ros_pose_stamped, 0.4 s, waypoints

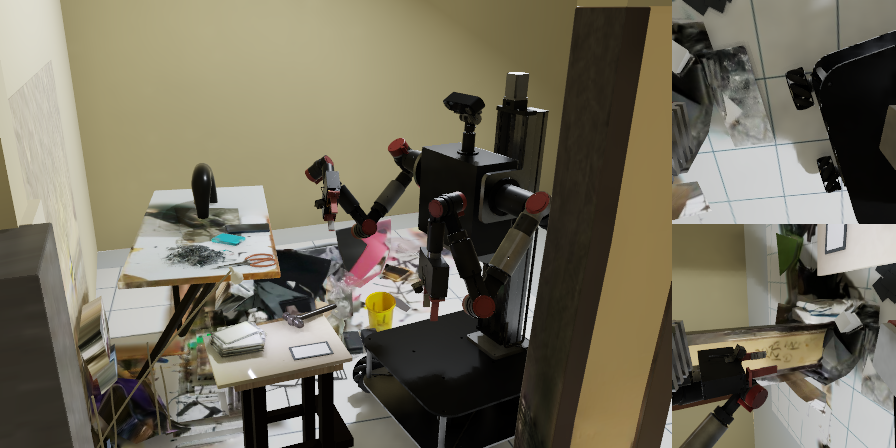R 474 -115 269, 33 85 -41, -6 -41 -91, 70. L 382 312 129, 1 0 -100, -33 -94 0, 70. Base. Head 0 34. Camera 1243 1497 904, -41 -85 -34, -90 44 0
right_pose: {position: {x: 0.4738, y: -0.1151, z: 0.2692}, orientation: {x: -0.832, y: 0.117, z: -0.125, w: 0.528}}
right_gripper: {position: 0.0700}
left_pose: {position: {x: 0.3823, y: 0.3117, z: 0.1287}, orientation: {x: -0.985, y: 0.170, z: -0.006, w: 0.000}}
left_gripper: {position: 0.0700}
base: {forward: 0.0000, left: 0.0000, turn_left: 0.000}
head: {pan: 0.000, tilt: 0.588}

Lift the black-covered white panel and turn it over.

left_pose: {position: {x: 0.3824, y: 0.3117, z: 0.1288}, orientation: {x: -0.985, y: 0.170, z: -0.006, w: 0.001}}
base: {forward: 0.0184, left: 0.0065, turn_left: 0.011}
